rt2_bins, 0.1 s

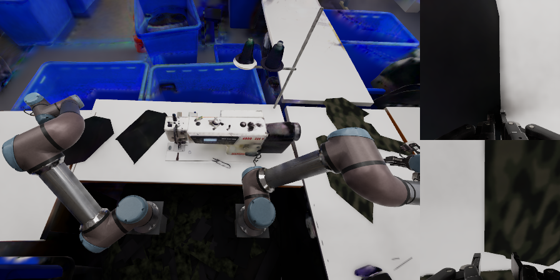R 282 -992 163, 43 4 -90, 22 97 14, 42. L 512 867 25, 4 0 -100, 10 99 1, 9. Camera -159 -49 1065, 52 0 -86, 2 -100 1

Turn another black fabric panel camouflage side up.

0 128 128 128 128 128 128 134 123 147 134 131 122 134 255
